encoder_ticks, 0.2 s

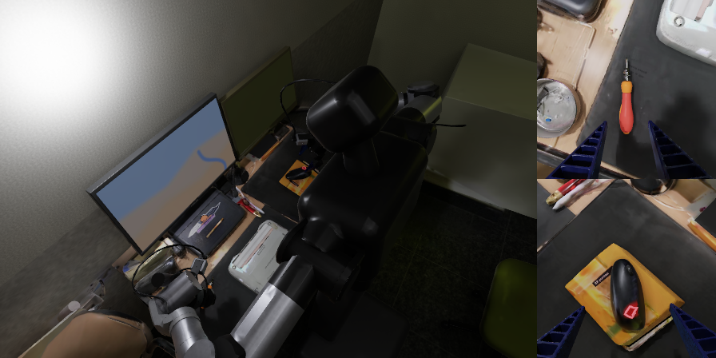R joints 3 -77 13 -116 -78 47 -115, 319 -314 113, 35 37 -86, 72 -69 0, 97. L joints -7 76 -27 -102 85 51 142, 296 335 62, 15 -35 -93, -92 -40 0, 50. Camera -100 503 1153, 37 -50 -79, -81 -59 -1
2084,1168,2195,729,1160,2582,744,97,1963,2918,1742,882,3016,2626,3665,50

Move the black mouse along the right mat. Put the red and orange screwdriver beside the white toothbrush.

2084,1168,2195,729,1160,2582,744,96,1949,2908,1736,902,3022,2640,3685,50
